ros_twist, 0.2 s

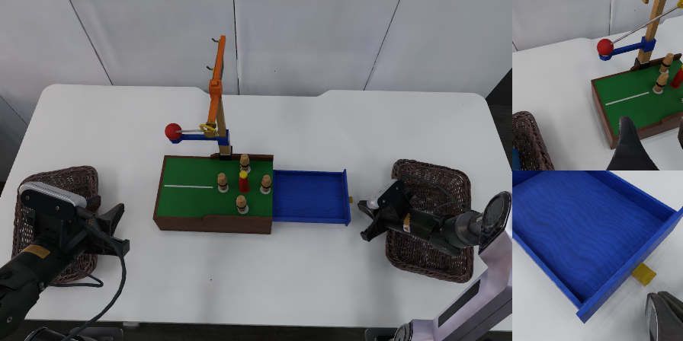R 327 -288 65, 55 50 -67, 67 -74 1, 0. L 220 232 320, 80 -27 -53, -32 -95 0, 37. Camera -20 -15 884, 48 -1 -88, -1 -100 1

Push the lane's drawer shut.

right_twist: {linear: {x: -0.001, y: 0.000, z: 0.002}, angular: {x: -0.01, y: -0.01, z: 0.00}}
right_gripper: {position: 0.000}
left_twist: {linear: {x: 0.000, y: 0.000, z: 0.000}, angular: {x: 0.00, y: 0.00, z: 0.00}}
left_gripper: {position: 0.038}
